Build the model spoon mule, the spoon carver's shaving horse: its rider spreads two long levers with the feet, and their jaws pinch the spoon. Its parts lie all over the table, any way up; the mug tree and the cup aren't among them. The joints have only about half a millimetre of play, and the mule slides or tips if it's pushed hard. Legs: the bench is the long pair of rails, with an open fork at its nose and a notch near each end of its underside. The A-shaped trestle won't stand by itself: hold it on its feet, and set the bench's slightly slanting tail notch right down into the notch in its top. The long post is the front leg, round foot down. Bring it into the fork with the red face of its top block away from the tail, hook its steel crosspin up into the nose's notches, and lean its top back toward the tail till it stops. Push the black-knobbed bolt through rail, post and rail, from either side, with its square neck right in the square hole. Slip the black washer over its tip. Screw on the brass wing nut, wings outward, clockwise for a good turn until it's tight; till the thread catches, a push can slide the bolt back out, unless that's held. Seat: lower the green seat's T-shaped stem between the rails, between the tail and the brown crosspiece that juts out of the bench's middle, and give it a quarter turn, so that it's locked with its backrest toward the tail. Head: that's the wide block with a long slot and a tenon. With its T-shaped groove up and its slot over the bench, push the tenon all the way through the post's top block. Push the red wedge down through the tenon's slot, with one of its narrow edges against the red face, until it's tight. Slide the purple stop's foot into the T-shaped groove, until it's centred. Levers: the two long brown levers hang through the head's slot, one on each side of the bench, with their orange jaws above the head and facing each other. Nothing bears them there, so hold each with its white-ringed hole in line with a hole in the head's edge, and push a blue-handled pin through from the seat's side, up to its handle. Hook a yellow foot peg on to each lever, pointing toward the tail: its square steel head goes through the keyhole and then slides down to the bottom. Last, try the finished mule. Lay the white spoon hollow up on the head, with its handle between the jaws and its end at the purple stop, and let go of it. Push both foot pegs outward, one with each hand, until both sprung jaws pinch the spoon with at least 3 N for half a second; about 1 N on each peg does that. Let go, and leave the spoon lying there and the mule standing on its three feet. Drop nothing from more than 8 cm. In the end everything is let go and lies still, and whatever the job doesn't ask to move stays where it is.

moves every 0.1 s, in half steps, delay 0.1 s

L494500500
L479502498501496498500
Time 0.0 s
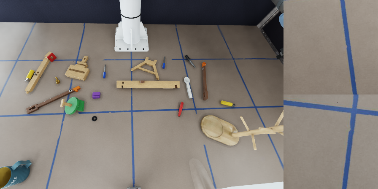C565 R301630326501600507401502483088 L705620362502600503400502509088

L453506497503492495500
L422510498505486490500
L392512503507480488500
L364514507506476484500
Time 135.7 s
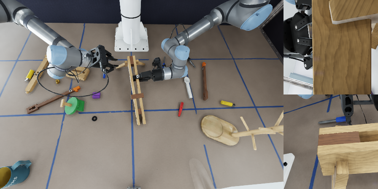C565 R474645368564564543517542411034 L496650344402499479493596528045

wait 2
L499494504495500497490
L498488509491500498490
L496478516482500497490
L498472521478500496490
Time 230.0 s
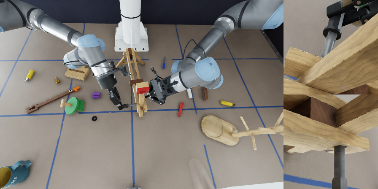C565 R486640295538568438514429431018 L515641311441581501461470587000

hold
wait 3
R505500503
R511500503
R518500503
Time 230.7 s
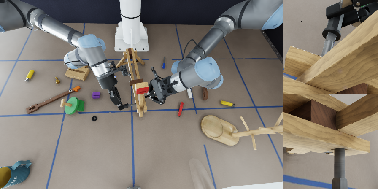C565 R486640295538568438514429431018 L515641311441581501461470587000

R522500504
R525500505
R520500504
R520498503
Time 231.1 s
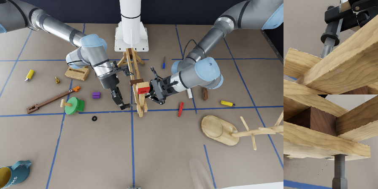C565 R488640295538568438514429431018 L515641311441581501461470587000

R520498504
R523498506
R526498509
R526500511
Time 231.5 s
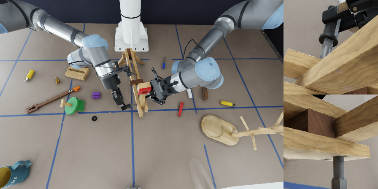C565 R489640295537568437514429431019 L515641311441581501461470587000

R527500513
R529500514
R529500514
R531500514
R532500516
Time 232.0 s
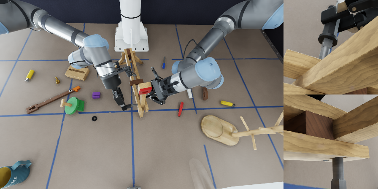C565 R490640294537568437514429431019 L516641311441581501461470587000

R532500516 L496500499
R534500515 L496500499
R534500515 L496500499
R534500517 L496498499
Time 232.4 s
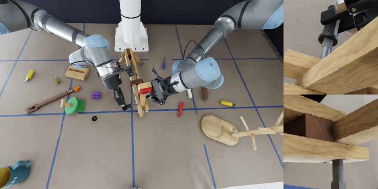C565 R490640295536568437514429431019 L516641311441581501461470587000

R536500516 L494498500
R534502517 L494498500
R536502516 L492498500
R537502518 L492498500
R539502518 L492498500
R541502517 L492496500
R539502518 L492496500
R539502518 L492496500
R539502520 L492496500
R537502518 L492496500
R537502518 L492496500
